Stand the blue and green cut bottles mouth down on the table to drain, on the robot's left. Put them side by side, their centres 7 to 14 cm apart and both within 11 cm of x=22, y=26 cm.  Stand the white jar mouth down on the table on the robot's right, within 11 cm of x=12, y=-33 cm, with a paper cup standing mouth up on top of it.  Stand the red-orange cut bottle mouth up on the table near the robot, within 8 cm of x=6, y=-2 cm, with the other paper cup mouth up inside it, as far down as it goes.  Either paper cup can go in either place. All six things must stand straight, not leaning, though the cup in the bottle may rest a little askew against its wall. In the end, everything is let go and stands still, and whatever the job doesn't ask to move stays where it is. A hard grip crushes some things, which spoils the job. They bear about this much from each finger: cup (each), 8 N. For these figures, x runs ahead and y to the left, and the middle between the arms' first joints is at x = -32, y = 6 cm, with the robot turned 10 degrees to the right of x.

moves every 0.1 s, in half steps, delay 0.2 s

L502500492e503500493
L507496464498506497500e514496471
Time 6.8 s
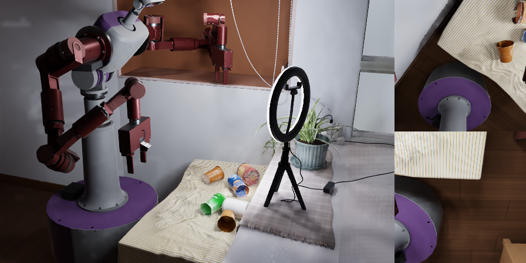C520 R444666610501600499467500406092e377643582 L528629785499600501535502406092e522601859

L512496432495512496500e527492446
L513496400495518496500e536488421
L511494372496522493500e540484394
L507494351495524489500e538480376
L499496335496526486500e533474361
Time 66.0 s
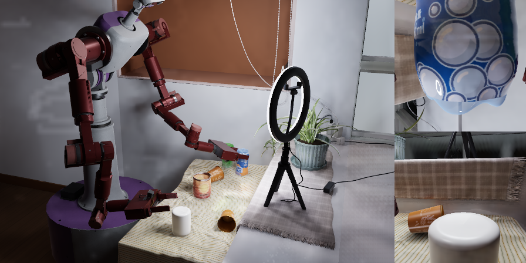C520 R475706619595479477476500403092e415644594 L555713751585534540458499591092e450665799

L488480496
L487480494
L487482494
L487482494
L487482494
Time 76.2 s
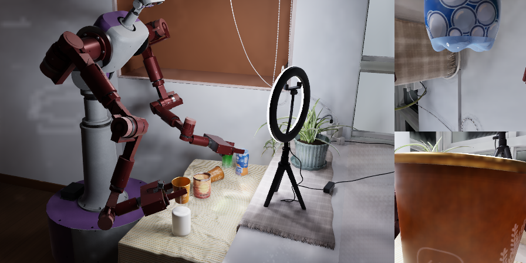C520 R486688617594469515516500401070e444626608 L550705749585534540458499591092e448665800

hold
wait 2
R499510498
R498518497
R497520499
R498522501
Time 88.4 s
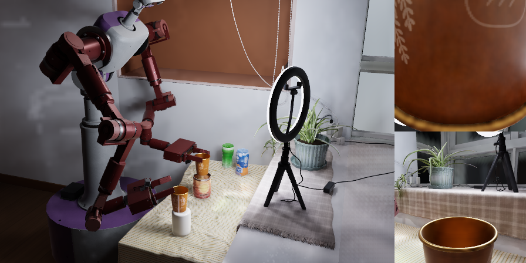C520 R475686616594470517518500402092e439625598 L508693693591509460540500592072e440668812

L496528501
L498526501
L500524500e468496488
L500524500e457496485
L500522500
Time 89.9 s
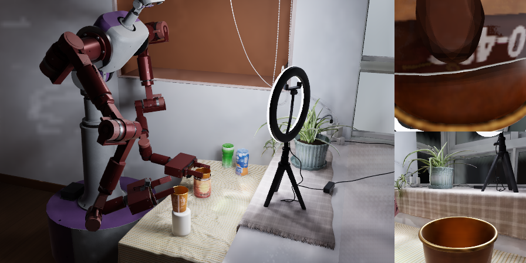C520 R475686616594470517518500402092e439625598 L508710692591508460540500592072e426666805

L500500500501498502520
L498498501500500500505
L497498502
L492490503
L484482506e471496510
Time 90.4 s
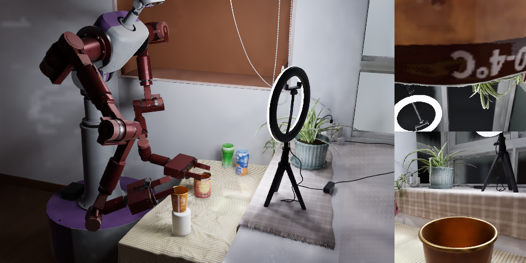C520 R475686616594470517518500402092e439625598 L508711692591509460540500592092e423665804

L483480507e464494512
L485480510
L484480508
L484480508
L484480508
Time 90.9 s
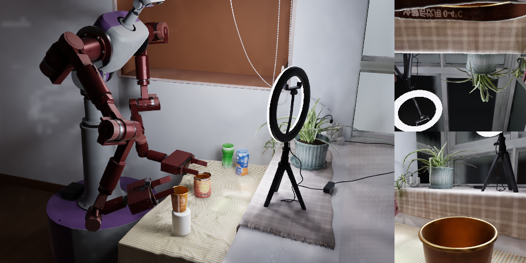C520 R475686616594470517518500402092e439625598 L504706694591509460540500592092e418665806

L484482508
L484482508
L484480508
L489488505
L497498502
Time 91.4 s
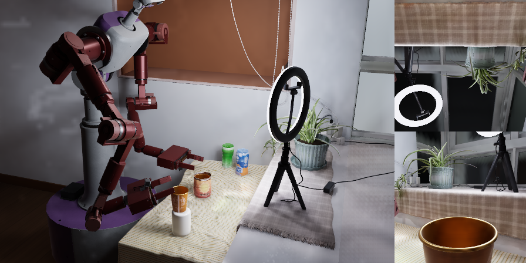C520 R475686616594470517518500402092e439625598 L500701696591509460540500592092e414664810

hold
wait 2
L580434487488496496500e534508487
L719290475463492484500e596516460
L666332486471494486500e574510470
L611364501478496488500e557504477
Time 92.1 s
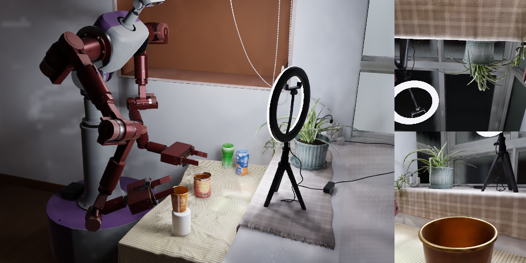C520 R475686616594470517518500402092e439625598 L512689694592504461539506592092e416664809

L564418499487500494500e533502485
L523468502495498496500
L498504497
hold
hold
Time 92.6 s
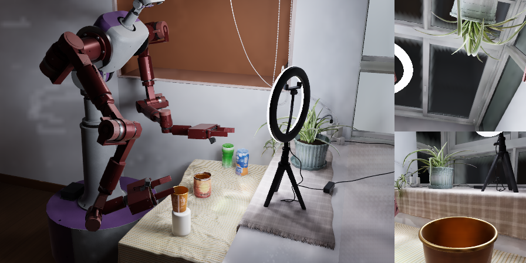C520 R475686616594470517518500402092e439625598 L535663693593491465537517592092e429666804

hold
hold
hold
hold
hold
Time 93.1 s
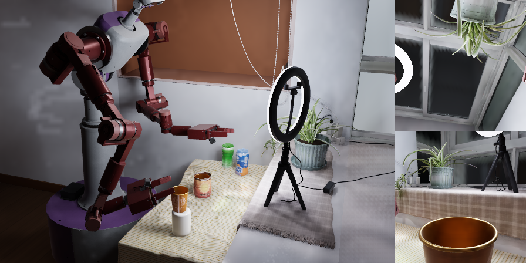C520 R475686616594470517518500402092e439625598 L535663693593491465536517592092e428666804

hold
hold
hold
hold
hold
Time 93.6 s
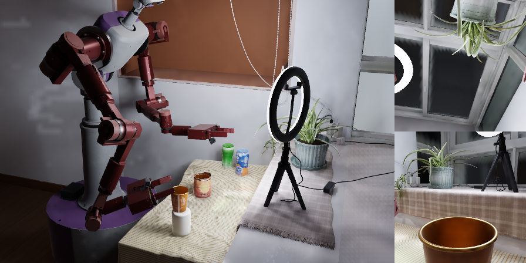C520 R475686616594470517518500402092e439625598 L535663693593491465536517592092e428666804

hold
hold
hold
hold
hold
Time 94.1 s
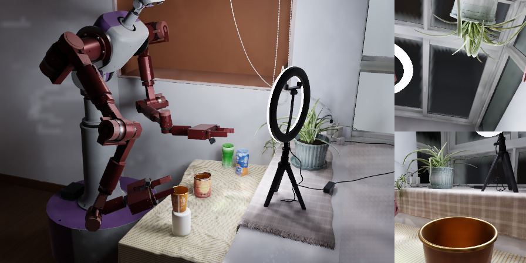C520 R475686616594470517518500402092e439625598 L535663693593491465536517592092e428666804

done
